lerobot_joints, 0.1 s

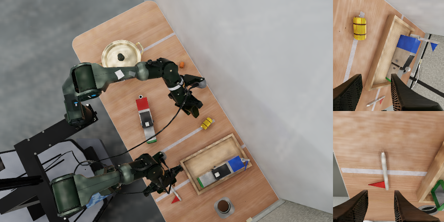R joints -11 73 -29 -38 47 -81, 178 -281 78, 7 -46 -88, 99 10 3, 30. L joints -14 110 -83 -51 59 -12, 391 -86 160, 14 -70 -70, 32 -64 70, 35. Camera 213 -201 1102, 10 18 -98, 87 -49 0
{"right_j1.pos": -11.2, "right_j2.pos": 72.5, "right_j3.pos": -28.8, "right_j4.pos": -37.8, "right_j5.pos": 47.3, "right_j6.pos": -81.0, "right_grip.pos": 30, "left_j1.pos": -14.5, "left_j2.pos": 109.7, "left_j3.pos": -82.9, "left_j4.pos": -50.6, "left_j5.pos": 58.8, "left_j6.pos": -11.7, "left_grip.pos": 35}

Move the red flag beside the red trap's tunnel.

{"right_j1.pos": -9.3, "right_j2.pos": 71.7, "right_j3.pos": -27.5, "right_j4.pos": -40.5, "right_j5.pos": 47.6, "right_j6.pos": -81.6, "right_grip.pos": 30, "left_j1.pos": -14.5, "left_j2.pos": 109.7, "left_j3.pos": -82.9, "left_j4.pos": -50.6, "left_j5.pos": 58.8, "left_j6.pos": -11.7, "left_grip.pos": 36}
